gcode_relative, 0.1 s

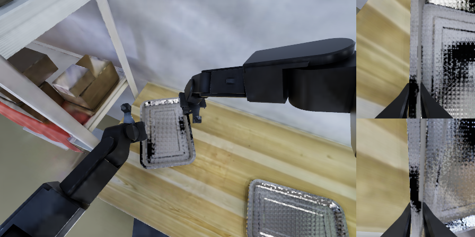R 584 -9 67, -3 25 -97, -10 96 25, 16. L 490 174 69, 45 -18 -88, 11 -96 25, 15. Base. Camera 221 24 647, 50 1 -87, -1 -100 -1

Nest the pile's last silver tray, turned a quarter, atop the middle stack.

T1 G91 G1 X0.0 Y0.0 Z0.0 A0.0 B0.0 C0.0 S0.0
T2 G91 G1 X0.0 Y0.0 Z0.0 A0.0 B0.0 C0.0 S0.0
M100 (base) -1.3 -1.0 -0.6
